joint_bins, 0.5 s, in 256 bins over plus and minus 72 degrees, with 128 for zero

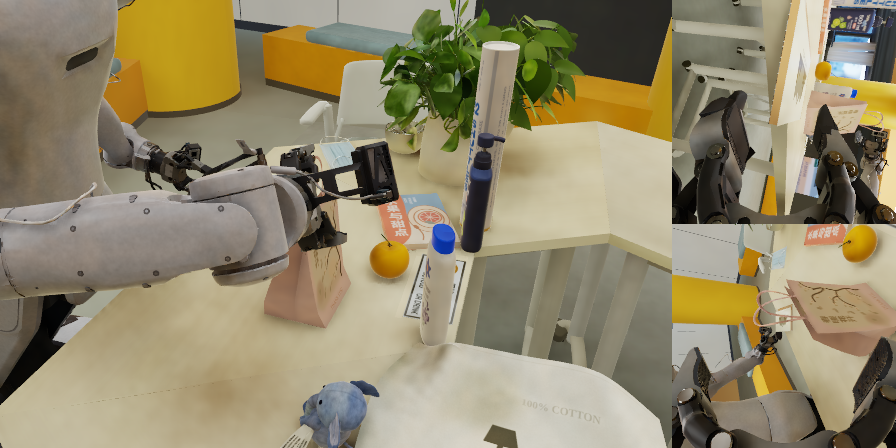R joints -25 -54 37 -70 32 -6 69, 494 -51 295, 0 94 -34, 34 -32 -89, 121. L joints 138 -81 -113 -64 -43 -56 -50, 27 437 11, 96 1 -27, 27 1 96, 51. Camera 719 -693 656, -26 82 -51, 95 30 0

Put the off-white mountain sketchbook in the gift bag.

128 128 128 128 128 128 128 255 120 122 117 131 132 131 117 107
